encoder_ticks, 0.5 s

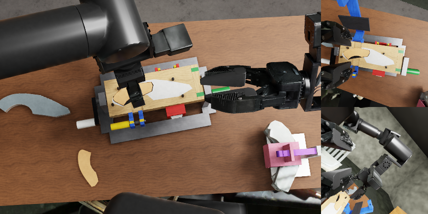R joints 107 -95 -98 -122 -110 24 48, 330 -93 577, 0 100 1, 70 1 -71, 48. L joints 64 164 68 -95 103 73 -10, 392 52 397, -6 -1 -100, -96 -27 6, 44. Camera 163 0 1266, 20 -1 -98, -6 -100 0
3266,963,927,657,799,2322,2599,48,2774,3914,2817,966,3217,2883,1933,44

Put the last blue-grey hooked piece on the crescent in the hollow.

3266,963,927,657,799,2322,2599,49,2730,3917,2814,961,3215,2887,1893,50
